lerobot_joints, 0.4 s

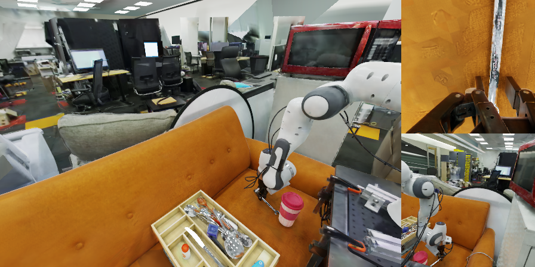R joints -17 83 0 -98 -1 178 9, 454 -146 64, -5 0 -100, 44 90 -2, 32. Camera 324 594 907, 55 -68 -50, -79 -61 -3
{"j1.pos": -17.1, "j2.pos": 82.6, "j3.pos": -0.2, "j4.pos": -97.9, "j5.pos": -1.0, "j6.pos": 177.8, "j7.pos": 8.6, "grip.pos": 36}

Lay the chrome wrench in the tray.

{"j1.pos": -17.0, "j2.pos": 82.7, "j3.pos": -0.2, "j4.pos": -97.7, "j5.pos": -1.0, "j6.pos": 177.8, "j7.pos": 8.6, "grip.pos": 33}
